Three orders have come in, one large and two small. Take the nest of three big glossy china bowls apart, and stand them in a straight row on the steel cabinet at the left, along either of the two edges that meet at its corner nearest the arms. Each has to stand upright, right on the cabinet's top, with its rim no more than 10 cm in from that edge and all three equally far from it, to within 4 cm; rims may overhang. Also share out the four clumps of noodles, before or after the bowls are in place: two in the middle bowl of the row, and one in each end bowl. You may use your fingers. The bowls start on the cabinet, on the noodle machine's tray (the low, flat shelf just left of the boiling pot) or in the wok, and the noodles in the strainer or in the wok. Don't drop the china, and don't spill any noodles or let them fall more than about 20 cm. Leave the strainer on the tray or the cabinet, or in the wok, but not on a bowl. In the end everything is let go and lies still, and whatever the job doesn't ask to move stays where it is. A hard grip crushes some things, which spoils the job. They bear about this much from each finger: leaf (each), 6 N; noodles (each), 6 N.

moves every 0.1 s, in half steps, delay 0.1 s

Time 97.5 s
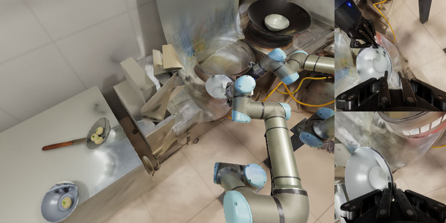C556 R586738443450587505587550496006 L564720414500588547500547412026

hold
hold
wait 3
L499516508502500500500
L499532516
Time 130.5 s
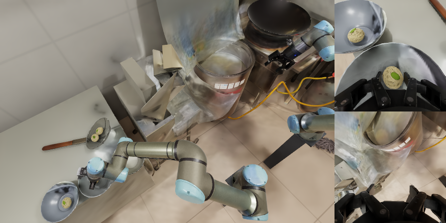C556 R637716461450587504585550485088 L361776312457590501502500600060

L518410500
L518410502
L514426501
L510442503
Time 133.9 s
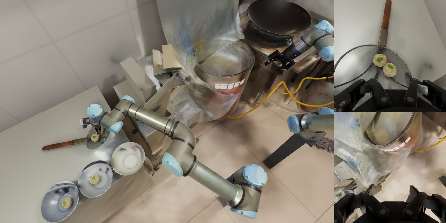C556 R637716461450587504585550485088 L356759392461590520474468591065

L500510500
L500508500
L500508500
hold
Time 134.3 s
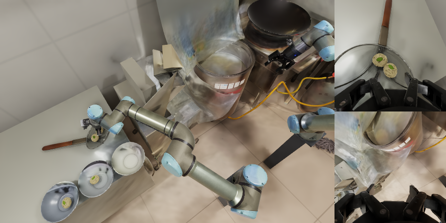C556 R637716461450587504585550485088 L355761393461590520474468591065

L500508498
L500508498
L500506500
hold
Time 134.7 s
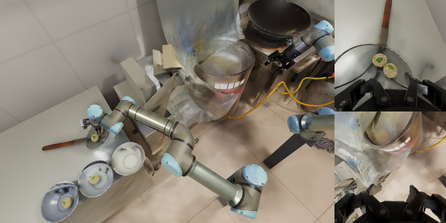C556 R637716461450587504585550485088 L355761393461590520474468591065

hold
hold
hold
L494518503
L488538505
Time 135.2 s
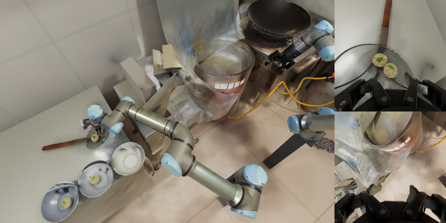C556 R637716461450587504585550485088 L355762393461590520474468591065

L479564510
L477572512
L479564510
L485548509
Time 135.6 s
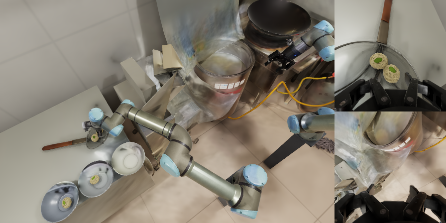C556 R637716461450587504585550485088 L352772394461590520474468591065

L489534505
L491530505
L494518503
L498508502
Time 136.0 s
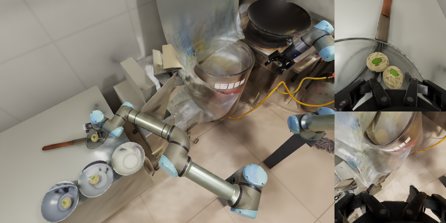C556 R637716461450587504585550485088 L350778395461590520474468591065

hold
hold
L498492502
L498492502
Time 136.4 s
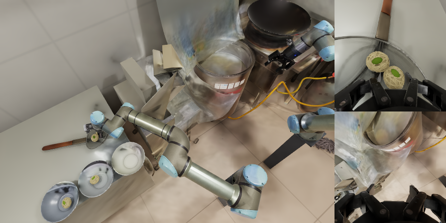C556 R637716461450587504585550485088 L350780395462590520474469591065

L500494500
L502508500
hold
L498492502
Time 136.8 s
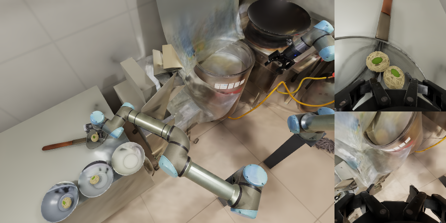C556 R637716461450587504585550485088 L350779395461590520474469591065

L502504500
L502506500
hold
L498492500
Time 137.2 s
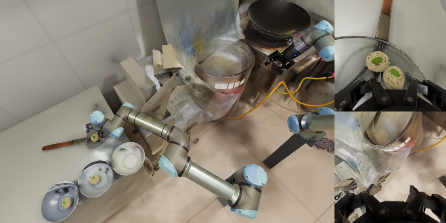C556 R637716461450587504585550485088 L350780395462590520474469591065

L498492500
L500496500
hold
L500506498
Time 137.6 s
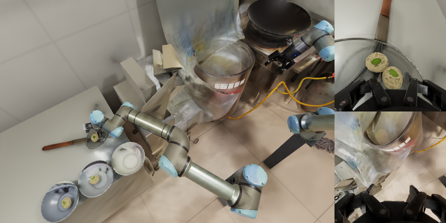C556 R637716461450587504585550485088 L350779396461590520474468591065

L498494500
hold
L500506500
L500508500
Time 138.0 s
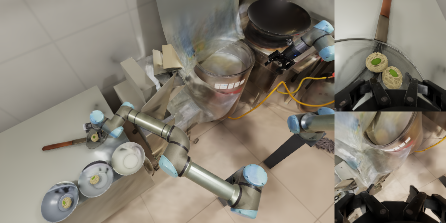C556 R637716461450587504585550485088 L350778396461590520474468591065

L500506500
hold
hold
hold
L500500500500500498484
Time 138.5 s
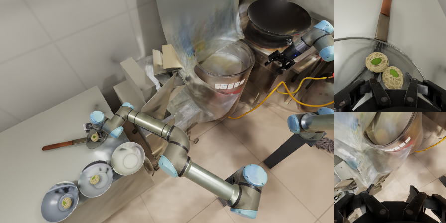C556 R637716461450587504585550485088 L350779396461590520474468591065

L500500500500500498484
L500500500500500500485
hold
hold
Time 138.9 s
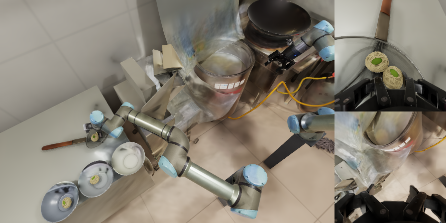C556 R637716461450587504585550485088 L350780396462590520474469591049

L500492500
L506482497
L511468493
L519430490
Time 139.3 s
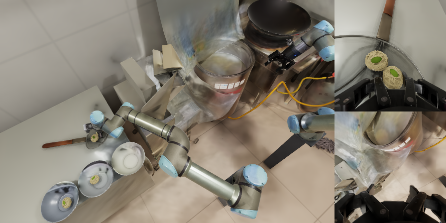C556 R637716461450587504585550485088 L350778395462590520474469591049

L525410486
L527412486
L521426488
L511460493
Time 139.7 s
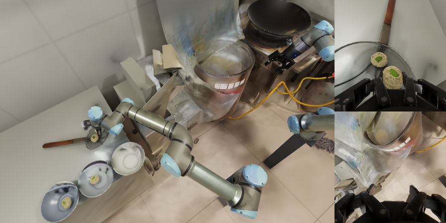C556 R637716461450587504585550485088 L354765393462590520474469591049

L504480496
L500496500
L500496500
hold
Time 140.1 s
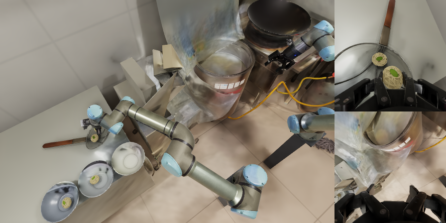C556 R637716461450587504585550485088 L355761393462590520474469591049

hold
L500496500
L500496500
hold
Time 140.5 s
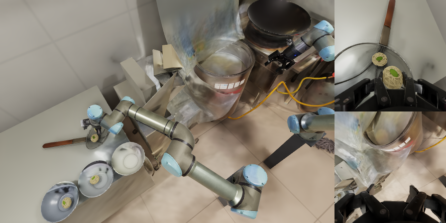C556 R637716461450587504585550485088 L355762393462590520474469591049

hold
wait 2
L503488484498502500500
L505476468496506500500
L509454441492510497500
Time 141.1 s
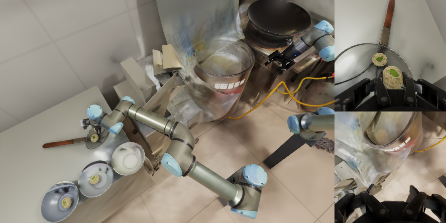C556 R637716461450587504585550485088 L356760391462590520475469592049

L511444427488512497500
L516444409486512497500
L519454403486514499500
L526474392488514499500
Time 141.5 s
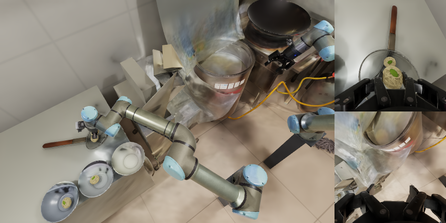C556 R637716461450587504585550485088 L358751378464592516481476595049

L528488388486516499500
L533502385486514499500
L533508385486514499500
L535512385488514497500
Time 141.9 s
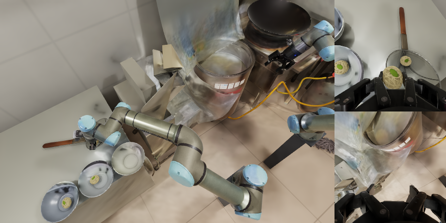C556 R637716461450587504585550485088 L363749358467594512490484598049

L535510383486516497500
L535512385486516497500
L535512383486514499500
L533512385488514499500
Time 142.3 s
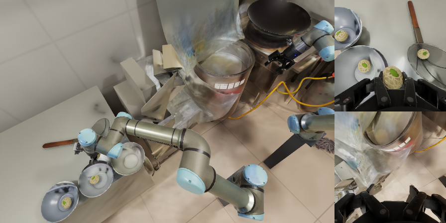C556 R637716461450587504585550485088 L369752337469595507500493600049

L533512385486514499500
L528528394488514499500
L525542404488512499500
L512566437492508499500
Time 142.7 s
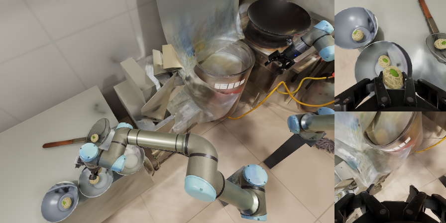C556 R637716461450587504585550485088 L376756315470596502509501600049

L501578464496504500500
L491588489
L490596495
L494578501
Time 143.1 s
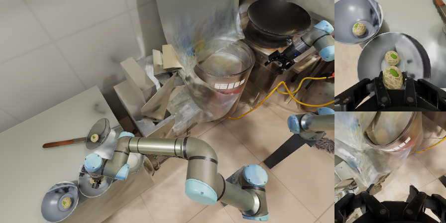C556 R637716461450587504585550485088 L375768311470595501511503599049

L498562500
L500534500
L500520500
L500508500498500498510
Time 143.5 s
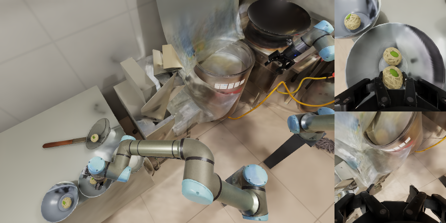C556 R637716461450587504585550485088 L375777311470595501511503599049

L500506500498500498510
L500506500500500498509
L500506502
L504490502
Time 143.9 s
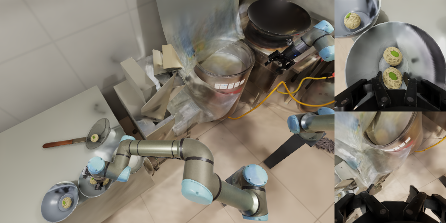C556 R637716461450587504585550485088 L375777311471596500511503599059

L506476499
L514446497
L516424499
L518410500
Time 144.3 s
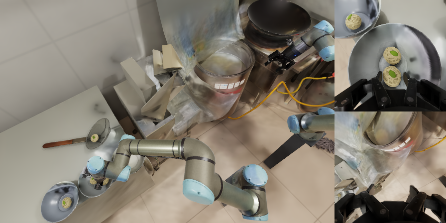C556 R637716461450587504585550485088 L376773311471596501511503599059

L518412502
L516428501
L512444501
L506468501
